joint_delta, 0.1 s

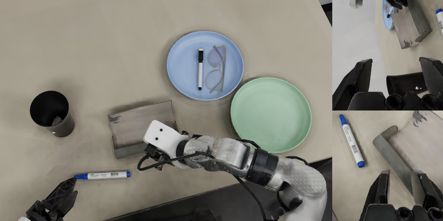R joints -56 -46 58 -10 72 45 -3, 306 0 62, 39 59 -71, 84 -54 1, 23. L joints 29 56 26 -23 21 -45 -26, 228 162 145, 69 -65 -32, -23 21 -95, 54. Camera 68 7 942, 34 -6 -94, -16 -99 0

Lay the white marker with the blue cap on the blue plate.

R475536541526431473603501 L500500500500500500500501
